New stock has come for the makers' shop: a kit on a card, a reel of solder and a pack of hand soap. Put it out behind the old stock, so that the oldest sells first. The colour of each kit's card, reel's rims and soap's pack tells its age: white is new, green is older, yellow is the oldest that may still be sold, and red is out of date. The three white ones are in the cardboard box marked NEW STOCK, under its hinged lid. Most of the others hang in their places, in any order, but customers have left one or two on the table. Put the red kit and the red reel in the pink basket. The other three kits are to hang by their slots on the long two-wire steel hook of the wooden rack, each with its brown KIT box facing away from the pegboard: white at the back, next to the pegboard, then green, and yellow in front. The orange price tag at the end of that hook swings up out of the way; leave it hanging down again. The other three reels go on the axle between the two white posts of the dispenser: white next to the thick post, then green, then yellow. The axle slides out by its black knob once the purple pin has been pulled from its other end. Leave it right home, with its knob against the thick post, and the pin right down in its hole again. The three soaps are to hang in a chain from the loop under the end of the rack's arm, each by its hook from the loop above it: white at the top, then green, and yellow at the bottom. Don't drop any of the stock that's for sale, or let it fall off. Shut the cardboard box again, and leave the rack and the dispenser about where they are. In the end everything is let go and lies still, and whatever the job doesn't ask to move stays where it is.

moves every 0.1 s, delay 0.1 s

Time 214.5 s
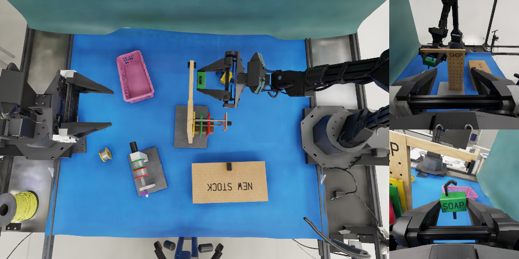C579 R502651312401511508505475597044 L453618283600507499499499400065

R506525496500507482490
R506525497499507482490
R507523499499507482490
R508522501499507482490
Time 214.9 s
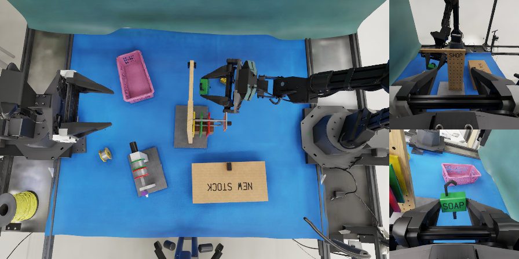C579 R505662310407534516507475597044 L453618283600507499499499400065

R511519501499507482490
R511516502499507482490
R512512504499506482490
R513510506499506482490
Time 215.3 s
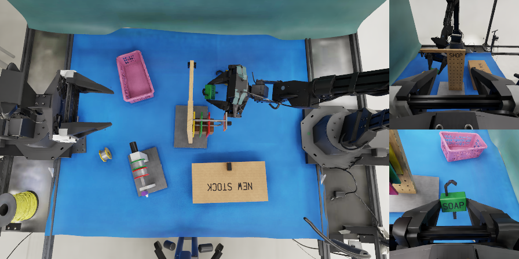C579 R511672310420556522509476597044 L453618283600507499499499400065

R514506509500506483490
R515504510500505483490
R517503510499505482490
R518502510498505481490
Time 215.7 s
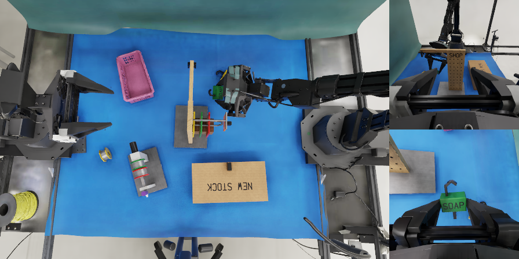C579 R519677312439575525510476596044 L453618283600507499499499400065

R518500509497504482490
R518499507496504483490
R517498506494504484490
R517498503493503484490
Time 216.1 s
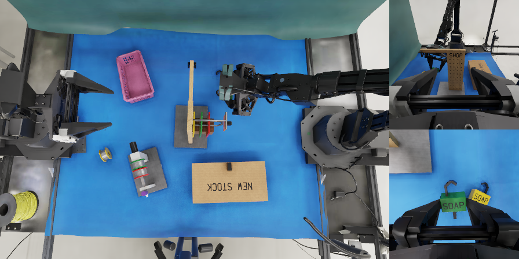C579 R527680313460589522508479597044 L453618283600507499499499400065

R516499500492503484490
R517500497491503484490
R518502496491502484490
R517502497492501486490
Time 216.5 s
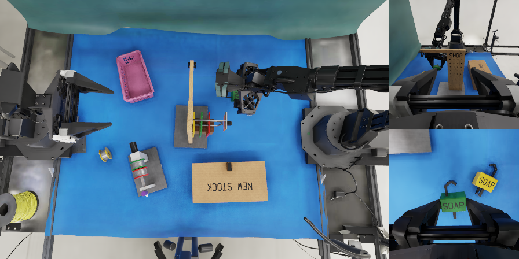C579 R535682311480597513508488599044 L453618283600507499499499400065

R514501499494501489490
R511500500495500492490
R508499502496500494490
R506499502497500495490
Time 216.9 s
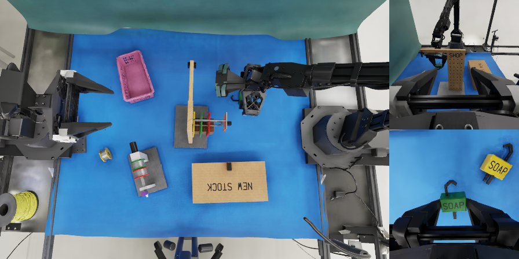C579 R540683309493600506508495600044 L453618283600507499499499400065

R505498502498500496490
R504498503498500496490
R505499503497500496490
R505499503497500496490
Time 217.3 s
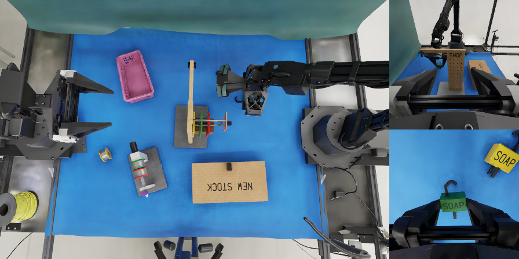C579 R544684308499600503508497600044 L453618283600507499499499400065

R501498503
R498497504
R496497504
R496497505
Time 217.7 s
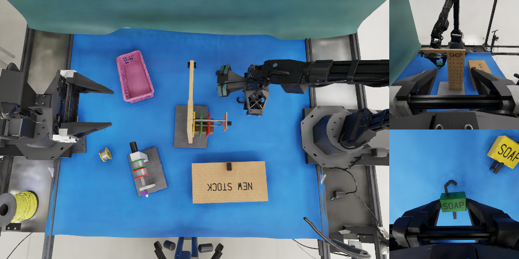C579 R545684308502600501509499600044 L453618283600507499499499400065

R496496505
R496497504
R496497504
R495497504
R496497504
R496497504
R495496504
R496497505
R496497504
R496497505
R496497504
R496497504
R496497504
R496497504
R496497504
R497498504
R497498503
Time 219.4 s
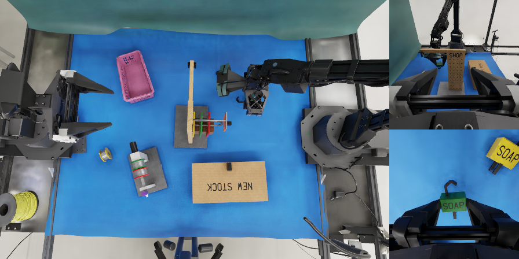C579 R545683308501600501508499600044 L453618283600507499499499400065

R497498503
R498498502
R499498502
R498498502
R498501502
R499505502
R498506502
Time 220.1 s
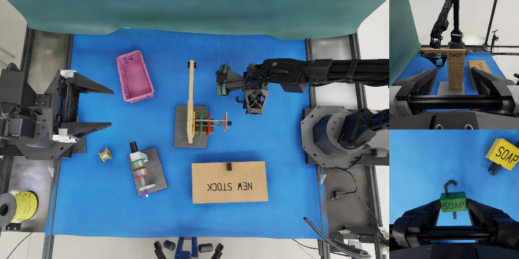C579 R544684308501600501508499600044 L453618283600507499499499400065

R499507502
R500507501
R501507501
R502508501
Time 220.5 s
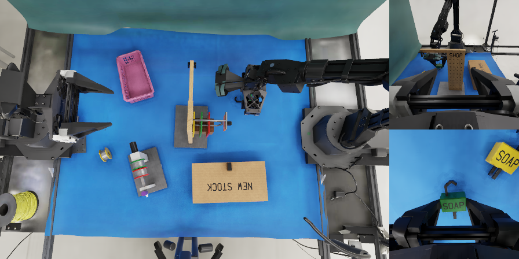C579 R543686309500600501508499600044 L453618283600507499499499400065

R503509500
R504509500
R504510499
R505510499
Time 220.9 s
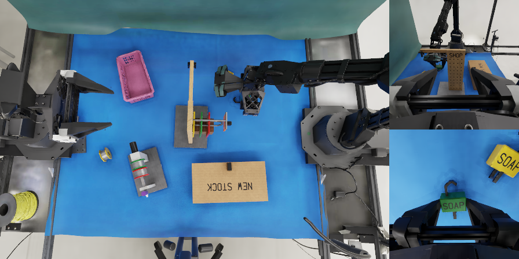C579 R543688309500600502508498600044 L453618283600507499499499400065

R504509499
R505510499
R505510499
R505509499
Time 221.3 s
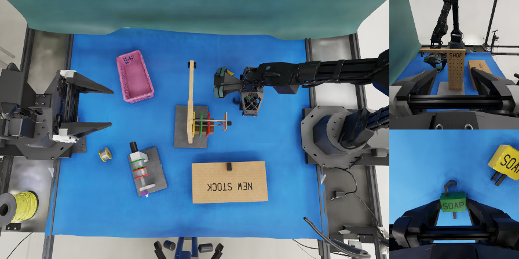C579 R542690309499600502508498600044 L453618283600507499499499400065

R500500500500500500490
R500500500
R501500500
R501499500
hold
R501500500500500500517
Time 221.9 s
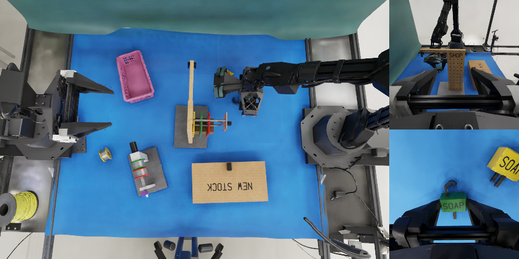C579 R542690309499600502508498600044 L453618283600507499499499400065

R501500500500500500517
R501500500500500500513
hold
hold
